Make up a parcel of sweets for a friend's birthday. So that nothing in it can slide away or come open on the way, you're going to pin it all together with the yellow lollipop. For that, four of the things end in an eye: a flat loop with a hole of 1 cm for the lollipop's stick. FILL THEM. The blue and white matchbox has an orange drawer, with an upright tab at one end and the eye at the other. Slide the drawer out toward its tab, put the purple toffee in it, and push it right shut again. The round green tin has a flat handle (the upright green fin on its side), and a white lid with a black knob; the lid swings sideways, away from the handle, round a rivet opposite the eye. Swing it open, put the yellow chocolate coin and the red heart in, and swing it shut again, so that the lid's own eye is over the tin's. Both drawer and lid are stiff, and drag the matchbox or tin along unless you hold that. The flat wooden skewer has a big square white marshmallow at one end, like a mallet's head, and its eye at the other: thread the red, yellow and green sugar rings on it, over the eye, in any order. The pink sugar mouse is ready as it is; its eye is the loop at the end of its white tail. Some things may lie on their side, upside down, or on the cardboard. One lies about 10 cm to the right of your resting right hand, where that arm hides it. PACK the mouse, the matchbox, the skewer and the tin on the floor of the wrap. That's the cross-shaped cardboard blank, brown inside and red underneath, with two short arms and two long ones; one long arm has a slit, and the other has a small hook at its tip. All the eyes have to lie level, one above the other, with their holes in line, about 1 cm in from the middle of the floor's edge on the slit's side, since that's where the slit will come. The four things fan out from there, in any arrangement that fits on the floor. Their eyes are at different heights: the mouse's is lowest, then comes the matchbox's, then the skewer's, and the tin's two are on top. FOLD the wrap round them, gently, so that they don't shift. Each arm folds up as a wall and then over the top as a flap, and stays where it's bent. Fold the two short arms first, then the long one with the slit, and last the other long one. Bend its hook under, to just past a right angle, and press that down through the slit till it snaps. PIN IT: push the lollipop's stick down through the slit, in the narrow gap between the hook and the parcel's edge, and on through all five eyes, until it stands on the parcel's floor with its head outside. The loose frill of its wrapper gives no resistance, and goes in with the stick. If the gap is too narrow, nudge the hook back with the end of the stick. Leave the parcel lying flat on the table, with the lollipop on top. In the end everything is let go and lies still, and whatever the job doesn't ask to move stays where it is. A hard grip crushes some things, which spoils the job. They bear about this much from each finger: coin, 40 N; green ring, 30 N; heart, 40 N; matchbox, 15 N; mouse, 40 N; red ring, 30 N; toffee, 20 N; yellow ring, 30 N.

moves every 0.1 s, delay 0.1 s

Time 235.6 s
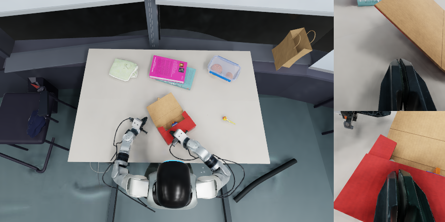C571 R507755307427542554560501580000e572733249 L472762332553527580584497446000e444736250

R502504499 L503502505
R502504499 L510501515
R502504499 L518501526
R502504499 L523504533
R502504499 L522507532
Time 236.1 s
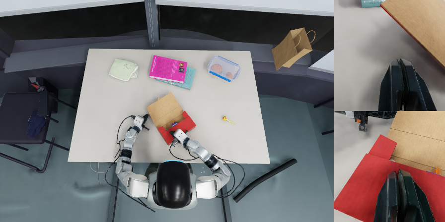C571 R507755307427542554560501580000e572733249 L475763339550525583586498448000e448737255

R502504499 L518495516500503501500
R502504499 L513481501500505501500
R502504499 L514468490501507501500
R502504499 L519462489501508499500
R502503499 L521463486502508498500
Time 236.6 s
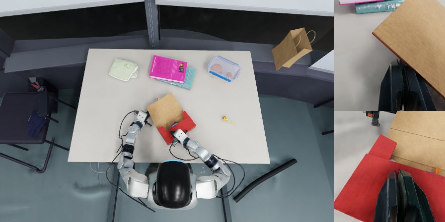C571 R507755307427542554560501580000e572733249 L479759342553528580584500445000e449735259

R502504499 L523462485502508497500
R502504499 L524463483503508496500
R502504499 L525465480503508497500e494499492
R502503499 L526468478503508497500e496501490
R502503499 L526470476503507497500
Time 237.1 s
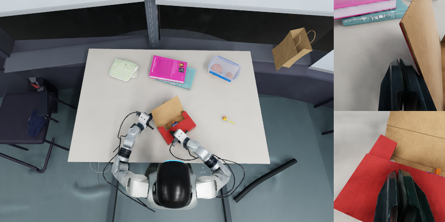C571 R507755307427542554560501580000e572733249 L485748334560528575579499438000e443733255

R501503499 L526474475503507497500
R502503499 L524479476503507497500
R502503499 L519483482503506498500
R501503499 L517487484502509498500
R501503499 L515491485502512498500
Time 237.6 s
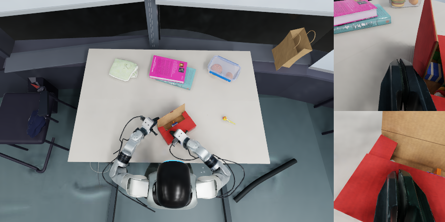C571 R508755307427542554560501580000e572733249 L493742325566526571573499432000e441733251

R502503499 L515493486502513497500
R502503499 L512494490502510497500
R501503499 L510496492501509497500
R501503499 L510498492501509498500
R502503499 L510499491501509498500
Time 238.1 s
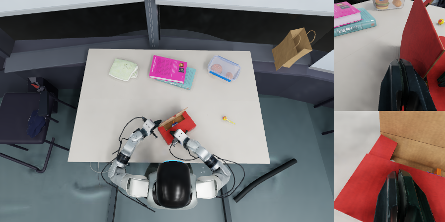C571 R508755307427542554560501580000e572733249 L496741320575524561564498423000e440732250

R501503499 L510499491502509499500
R501503499 L509498491502509499500
R502503499 L508498493502508499500
R501503499 L506498496501505499500
R501503499 L505498498501503499500
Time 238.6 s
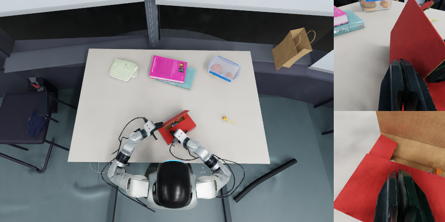C571 R508755307427542554560501580000e572733249 L498741317581523553555498417000e440732250

R502503499 L504498499
R501503499 L504498499
R501503499 L504498499
R502503499 L504498499
R501503499 L503498499
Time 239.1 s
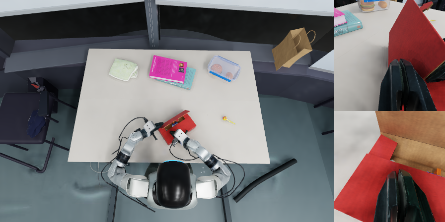C571 R508755307427542554560501580000e572733249 L499741317582522552554498416000e440732250

R501503499 L502498500
R501503499 L502498500
R501503499
R501503499
R501503499
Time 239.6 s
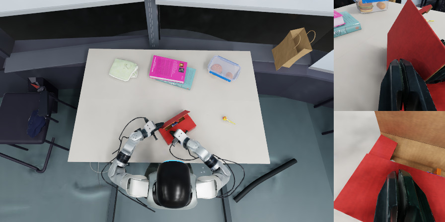C571 R508755307427542554560501580000e572733249 L499741317583522552553498415000e440732250

R501498499 L487496494
R501493499 L474493488
R501486499 L469490481501498500500
R501480499 L475485477502497498500
R503472495 L493485471503496497500
R505465491503499503500 L507486468503495497500
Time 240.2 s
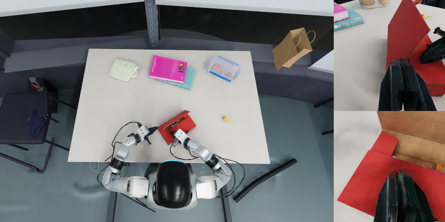C571 R509753305429547553560502580000e573731250 L490740309582523553555498416000e435728241

R505457493503498502500 L514488469503495497500
R501452498502496502500 L514490472503495497500
R499453501502495502500 L512493477503495498500
R508460508501493501500 L507496486502497500500
R516467514500491501500 L503498494
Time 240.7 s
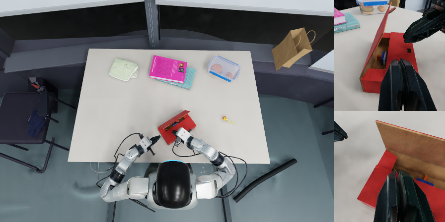C571 R511738304427546550556501583000e577726254 L495736297579518559560498420000e434727229

R520471519500490501500 L500501498
R512478514501494502500 L499503499
R511481514502495502500 L499503499
R511483514503495502500 L499503499
R513483516503495501500 L499503499
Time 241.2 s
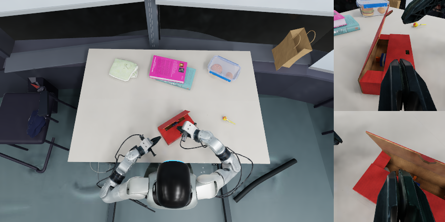C571 R517732308422549539547504588000e580718258 L495735296578518559561499420000e434727228

R510485513503496502500 L499502499
R508486512504497502500
R507487510504497502500
R506486510504497501500
R506486510504497501500
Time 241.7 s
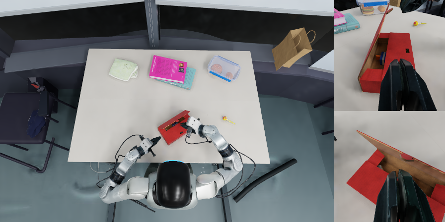C571 R521730312420549534542505591000e581714259 L495736296578519560561499421000e434727228

R506487510504498501500 Le496495502
R505488509504498501500 Le496495502
R503488507505499501500
R501488505505500501500
R501488504505500502500
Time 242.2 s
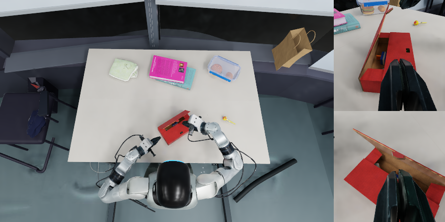C571 R523729313419550532539505592000e581713260 L495736296578519560561500421000e433726228

R500488504505500502500
R500488504504500502500
R500490504504500501500
R500493503
R500496502
